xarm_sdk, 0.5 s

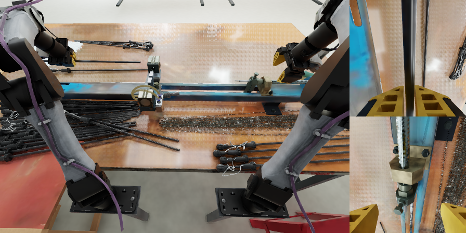R 402 -369 196, 29 15 -95, -96 -1 -29, 63. L 488 453 179, 51 1 -86, 86 0 51, 7. Camera -82 1 551, 60 2 -80, 2 -100 -1
right.set_servo_cartesian([401.9, -369.4, 196.4, -162.8, 7.9, -86.7])
right.set_gripper_position(578)
left.set_servo_cartesian([487.7, 453.3, 179.1, 149.0, -0.6, 90.4])
left.set_gripper_position(67)

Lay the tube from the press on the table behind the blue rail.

right.set_servo_cartesian([295.7, -486.0, 163.4, -171.9, 1.9, -85.2])
right.set_gripper_position(157)
left.set_servo_cartesian([597.9, 467.1, 59.5, 141.5, -0.1, 91.5])
left.set_gripper_position(0)
